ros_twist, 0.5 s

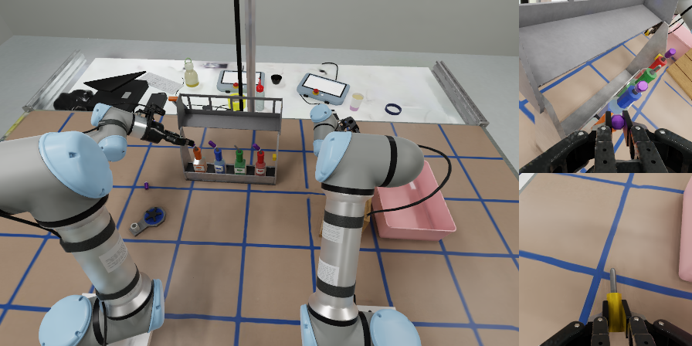R 756 -437 46, 16 -55 -82, -96 -28 0, 18. L 626 220 205, 27 -75 -60, -72 -57 40, 16. Camera -110 -63 949, 63 1 -78, 4 -100 1

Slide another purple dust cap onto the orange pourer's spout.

right_twist: {linear: {x: 0.000, y: 0.000, z: 0.000}, angular: {x: 0.00, y: 0.00, z: 0.00}}
right_gripper: {position: 0.000}
left_twist: {linear: {x: 0.000, y: 0.000, z: 0.000}, angular: {x: 0.00, y: 0.00, z: 0.00}}
left_gripper: {position: 0.003}
